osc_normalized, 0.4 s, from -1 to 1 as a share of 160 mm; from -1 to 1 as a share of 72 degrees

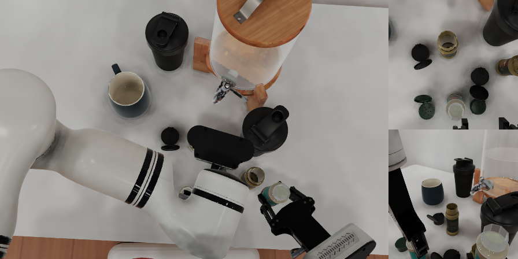R 204 -166 140, 69 44 -57, 52 -86 -3, 38. L 190 -38 127, 5 -2 -100, -31 -95 0, 49. Camera 154 3 865, 24 -3 -97, -1 -100 3

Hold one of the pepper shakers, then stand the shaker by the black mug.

[0.000, 0.000, 0.000, 0.000, 0.000, 0.000, 1.00, -0.051, -0.092, -0.058, 0.007, 0.023, 0.405, -0.69]
